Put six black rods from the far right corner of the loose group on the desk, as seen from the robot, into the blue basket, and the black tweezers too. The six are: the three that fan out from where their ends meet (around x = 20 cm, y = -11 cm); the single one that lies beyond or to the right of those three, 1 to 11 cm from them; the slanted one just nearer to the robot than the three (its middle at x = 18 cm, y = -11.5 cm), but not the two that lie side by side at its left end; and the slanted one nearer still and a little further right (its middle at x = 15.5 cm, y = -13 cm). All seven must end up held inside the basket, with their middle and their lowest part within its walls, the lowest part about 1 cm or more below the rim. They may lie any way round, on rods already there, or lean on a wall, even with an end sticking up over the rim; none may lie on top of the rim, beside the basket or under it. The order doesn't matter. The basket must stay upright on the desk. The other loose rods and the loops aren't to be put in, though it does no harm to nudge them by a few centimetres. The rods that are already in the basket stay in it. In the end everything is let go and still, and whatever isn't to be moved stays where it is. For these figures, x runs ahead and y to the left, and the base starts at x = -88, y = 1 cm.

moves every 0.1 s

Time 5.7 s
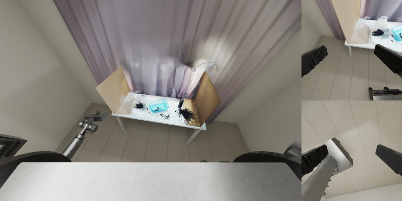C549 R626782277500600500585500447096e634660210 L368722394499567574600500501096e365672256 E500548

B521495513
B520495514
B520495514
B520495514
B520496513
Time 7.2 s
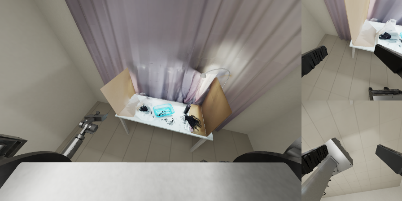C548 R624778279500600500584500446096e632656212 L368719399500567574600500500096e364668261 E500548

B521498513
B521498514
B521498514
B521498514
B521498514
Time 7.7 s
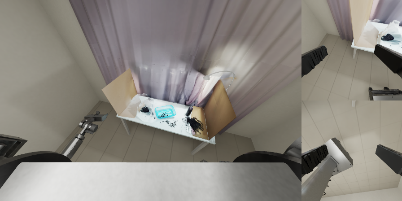C548 R622778280500600500585500447096e630656213 L365719398500567574600500500096e362668260 E500548

B521498513
B521498513
B521499513
B521499514
B521499514
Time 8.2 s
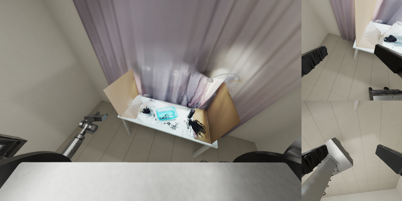C549 R626781276500600500585500447096e634659209 L369721393500567574600500500096e366671256 E500548

B521498514
B522498514
B522498513
B522498513
B521498513
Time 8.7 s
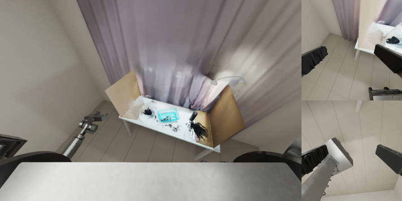C549 R623782276500600500584500446096e631660209 L367723395500567574600500500096e363672258 E500548

B521498514
B521498514
B521498514
B521498514
B522498513
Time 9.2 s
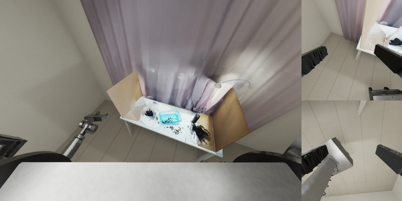C549 R621779276500600500584500446096e629657209 L364719395500567574600500500096e360669258 E500548

B522498513
B522498513
B521498513
B521498514
B521498514
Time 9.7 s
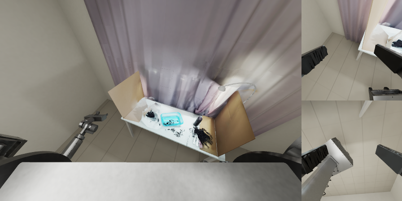C549 R627779279500600500585500447096e636657213 L369720396499567574600500501096e366669258 E500548

B521498514
B521498513
B522498513
B522498513
B522498513
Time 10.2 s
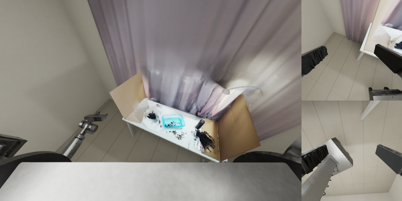C548 R626781275500600500584500445096e633659208 L371722396501567574600500499096e365672259 E500548

B522498514
B521498514
B521498514
B521498514
B521498513
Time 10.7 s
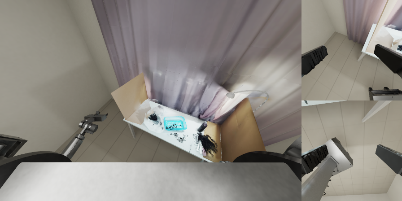C548 R628774281500600500585500447096e636652214 L370715397499567574600500501096e367665259 E500548

B521498513
B522498513
B522498513
B522498513
B522498514
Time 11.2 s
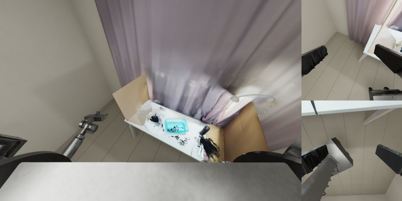C549 R623781276500600500584500445096e631659209 L368722397501567574600500499096e363671260 E500548

B521498514
B521498514
B521498514
B521498513
B522498513
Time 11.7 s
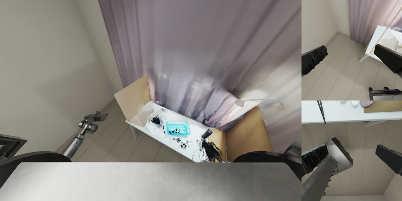C549 R625782275500600500584500446096e633660208 L369723393500567574600500500096e365672256 E500548

B522498513
B522498514
B522498514
B522498514
B521498514
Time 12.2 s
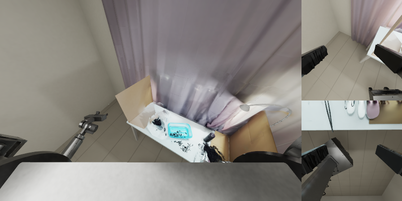C548 R624780279500600500584500446096e632658212 L368720397500567574600500500096e364670260 E500548

B521498513
B521498513
B521498513
B522498513
B522498514
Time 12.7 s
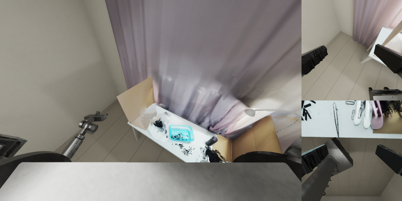C549 R624775279500600500584500446096e632654212 L368716398500567574600500500096e364666260 E500548

B522498514
B522498514
B522498513
B522498513
B521498513
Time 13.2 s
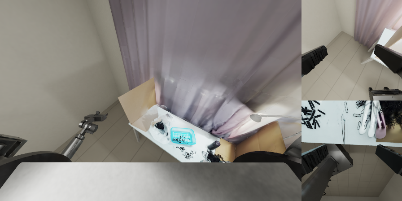C548 R621779278500600500584500446096e629658211 L364720397500567574600500500096e361670259 E500548

B521497513
B521497514
B522497514
B522498514
B522498514
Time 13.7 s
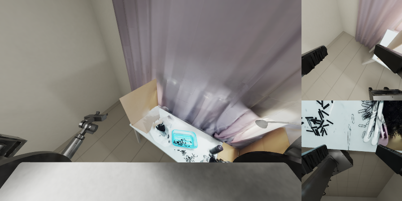C549 R624779278500600500584500446096e632657211 L367720397500567574600500500096e363669259 E500548

B522498513
B522498513
B522498513
B522497513
B522497514
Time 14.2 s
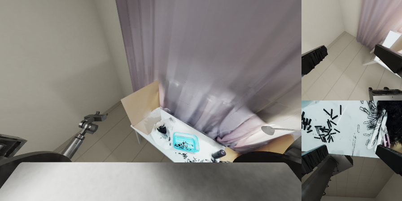C549 R626780277500600500584500446096e634658210 L370721397500567574600500499096e365671260 E500548

B521497514
B521498514
B521498513
B522498513
B522498513
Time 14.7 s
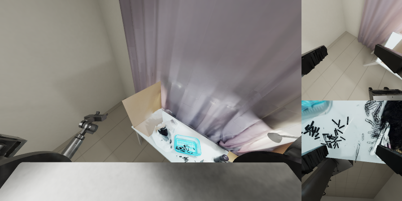C548 R626777277500600500584500445096e633655210 L371718400501567574600500498096e365668262 E500548

B522497513
B522497514
B517498510
B512499507
B507500505
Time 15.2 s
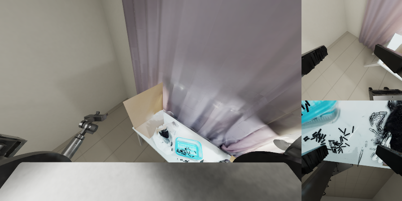C548 R626777280500600500584500446096e634655213 L369718398500567574600500500096e366667260 E500548

hold
hold
hold
hold
hold
R499505494e499499499
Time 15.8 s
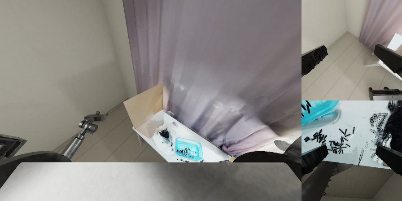C548 R626777279500600500584500446096e634655212 L369718398500567574600500500096e366667260 E500548

R496520479500503500500e496498495
R492535461500507500500e492496492
R489539447499509500500e490495490
R488537439499508500500e491495490
R489528446499506500500e492495491
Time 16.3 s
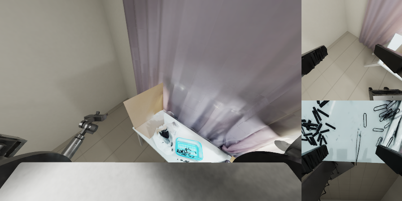C548 R622795256500600501577500436096e631653209 L369718398500567574600500500096e366667260 E500548

R493516463499504500500e495497494
R497506485e498499497
R499501497
hold
hold
hold
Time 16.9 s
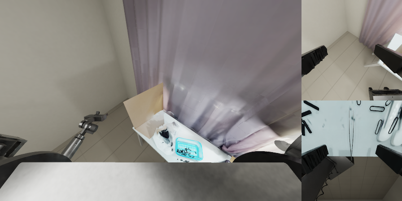C548 R621798249500600500575500434096e629652207 L369718398500567574600500500096e366667260 E500548

R500501501500500500460
R500503502500500500460
R499504501500500500460
R500505500500500500462
R500506500500500500481
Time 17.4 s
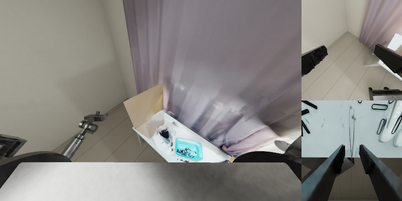C548 R620799249500600500575500434028e629653209 L369718398500567574600500500096e366667260 E500548

R500507501500500500494
R500508501
R500509501
R500509501
R500507501
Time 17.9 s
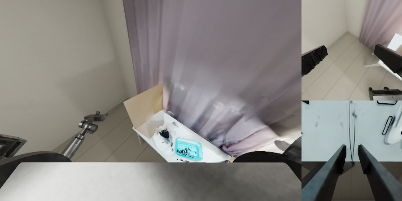C548 R620804249500600500575500434023e629655213 L369718398500567574600500500096e366667260 E500548

R500505500
R500504500
R500502500500499500477
R500500500500499500477
hold
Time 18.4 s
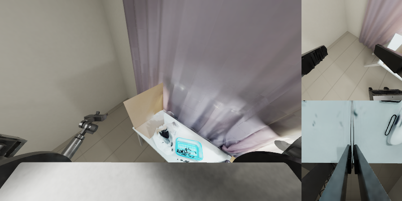C548 R620805249500600500575500434004e629656213 L369718398500567574600500500096e366667260 E500548

hold
hold
R500490502
R500479504
R499469517
R497463531
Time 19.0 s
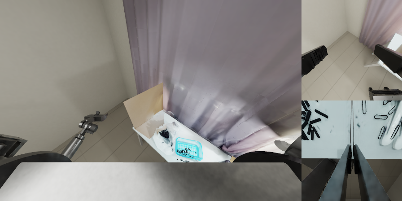C548 R620797253500600500576500435004e629653209 L369718398500567574600500500096e366667260 E500548

R496465541
R496471545
R496471547
R496471548
R496472548
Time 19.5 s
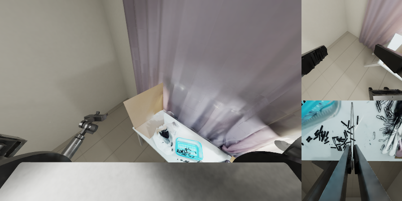C548 R618779276500600499576500435005e626655212 L369718398500567574600500500096e366667260 E500548

R497472548
R497472547
R496471548
R496471549
R496471549
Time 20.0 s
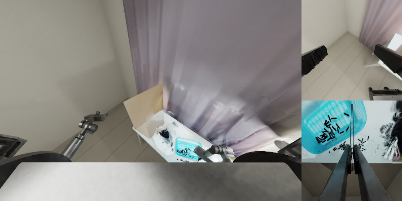C548 R615762304500600499576500435005e623662227 L369718398500567574600500500096e366667260 E500548

R497477540
R498482532
R499490517
R500497505
hold
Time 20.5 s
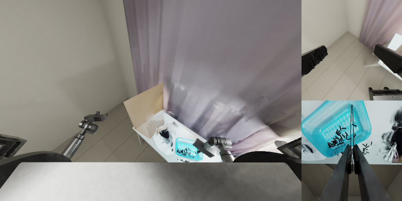C548 R614756315500600500575500434005e622664236 L369718398500567574600500500096e366667260 E500548

hold
R500503501e500501502
R500511505e500502507
R499521510e501503514
R499530513e501504520
R499536514e501505524
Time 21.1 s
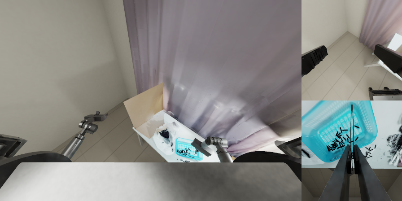C548 R614765318500600500575500434005e622666241 L369718398500567574600500500096e366667260 E500548

R498541515e501505528
R499543514e501504531
R499542513e501503532
R499540511e502502533
R500536508e502501532
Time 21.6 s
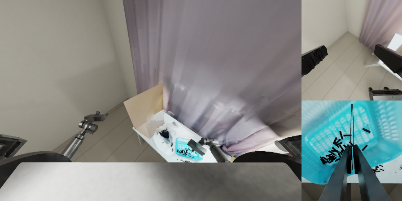C548 R613788325500600500576500435005e623667257 L369718398500567574600500500096e366667260 E500548

R500531505e502500529
R500525503e501499525
R500520500e501499521
R500514501e501499517
R500508501e501499510
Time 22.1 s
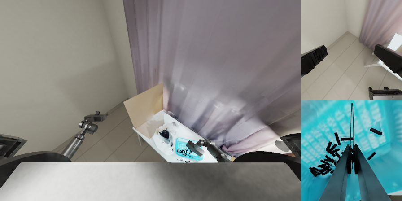C548 R613801326500600500575500434005e623667270 L369718398500567574600500500096e366667260 E500548

R500503500e500500504
hold
hold
hold
hold
R500500500500500500515
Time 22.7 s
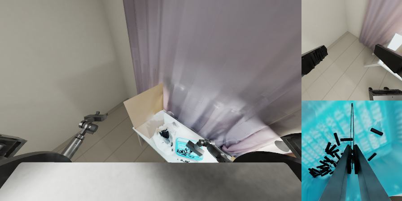C548 R613802326500600500575500434005e623667271 L369718398500567574600500500096e366667260 E500548

R501500500500500500515
R501491498500500500505
R502482497
R508477482
R514473470
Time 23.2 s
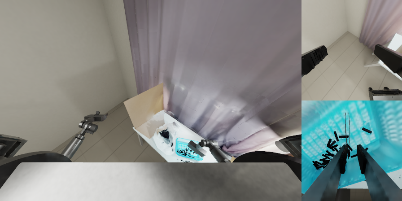C548 R616793322500600500575500434019e625667258 L369718398500567574600500500096e366667260 E500548

R517474466500500500493
R518476464500501500493
R518476463
R518476463
R515480469
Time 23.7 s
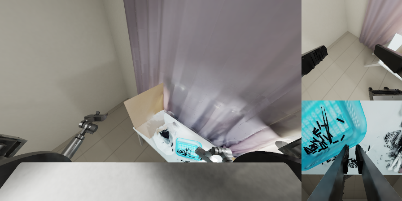C548 R625779303500600501575500434013e632664234 L369718398500567574600500500096e366667260 E500548

R512485475
R506492487
R502498496
hold
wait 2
R502506498e500501502
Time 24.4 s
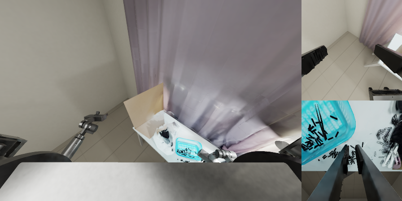C548 R627777298500600500575500434013e634662228 L369718398500567574600500500096e366667260 E500548

R505521493e499502505
R509536486e499503508
R511544480500501501500e498503510
R511543476499502500500e498503510
R508535476e498503508
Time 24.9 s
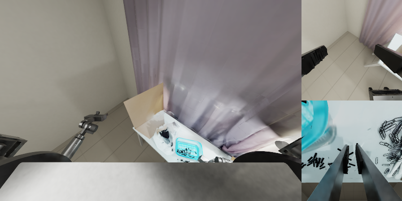C548 R632797289500600500574500433013e634663231 L369718398500567574600500500096e366667260 E500548

R505521484e499501504
R502507494e500500501
hold
hold
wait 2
R500505500
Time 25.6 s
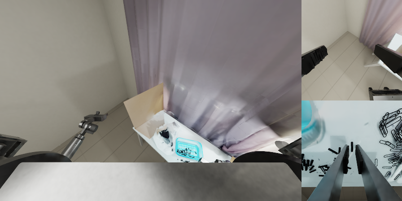C548 R633801286500600500574500432013e633663233 L369718398500567574600500500096e366667260 E500548

R500510500
R500510501
R500508501
R499506500
R499504500
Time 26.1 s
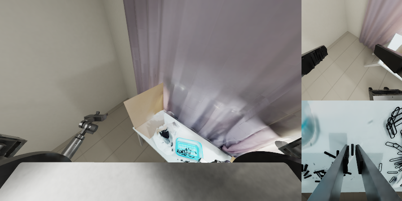C548 R633805286500600500574500432013e633664237 L369718398500567574600500500096e366667260 E500548

R500503500
R500502500
R500501500500499500487
R500500500500499500487
hold
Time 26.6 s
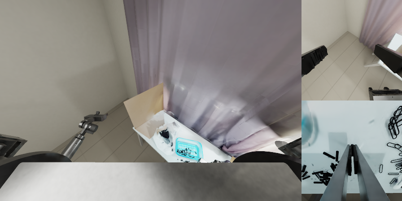C548 R633806286500600500574500433004e633664237 L369718398500567574600500500096e366667260 E500548

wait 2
R500492500500499500497
R500484500500498500497
R498475507500495500497
R496468515500493500497
R494470524501493500497
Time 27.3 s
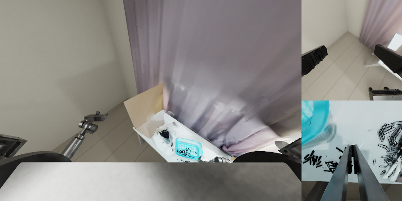C548 R632794291500600500579500439004e634663232 L369718398500567574600500500096e366667260 E500548

R493474530501493500497
R493474532500493500497
R493474532500493500497
R494479527501493500497
R495484521501493500497
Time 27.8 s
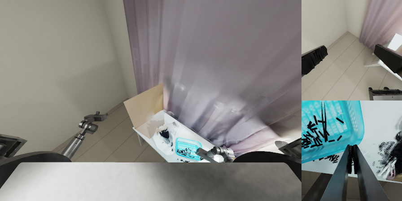C548 R628782305500600500586500449004e634664236 L369718398500567574600500500096e366667260 E500548

R498492511500496500497
R500498503
hold
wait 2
R501504502500499500497e499501504
R502515507500496499497e497503513
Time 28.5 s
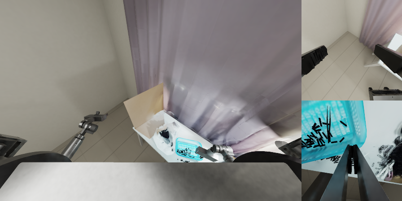C548 R628780308500600500588500453004e635664238 L369718398500567574600500500096e366667260 E500548

R503526512500494499497e494505523
R501533515500492500497e493506531
R498535516500491500497e492505536
R495533514500490500497e492504536
R493527512500491501497e493502533
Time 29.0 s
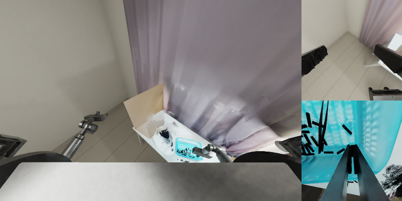C548 R628798315501600500595500468004e631667254 L369718398500567574600500500096e366667260 E500548

R492520509500493501497e494501527
R494511505500495500497e496500516
R497503502e498500506
hold
hold
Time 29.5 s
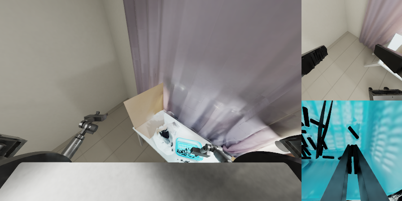C548 R625803317500600500597500475004e629667261 L369718398500567574600500500096e366667260 E500548

hold
hold
R500500500500500500514
R500499500500500500507
R500490500
R500482500500498500500
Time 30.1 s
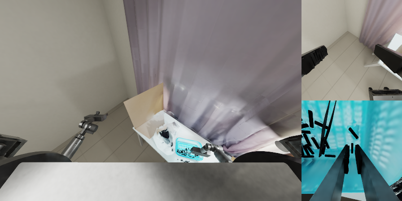C548 R625800317500600500597500476011e629667258 L369718398500567574600500500096e366667260 E500548

R499472492500494500500
R498463485500491500500
R496466472500490500500
R495470464500490500500
R496477466500490500500
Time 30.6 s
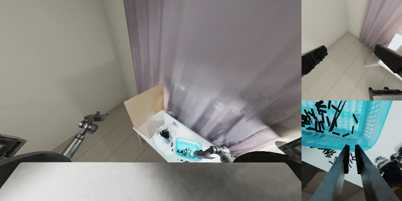C548 R624783305500600500600500493011e632665238 L369718398500567574600500500096e366667260 E500548

R497483473500490500500
R498491485500495500500
R499498496
hold
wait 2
R501507499500498500500e499501503
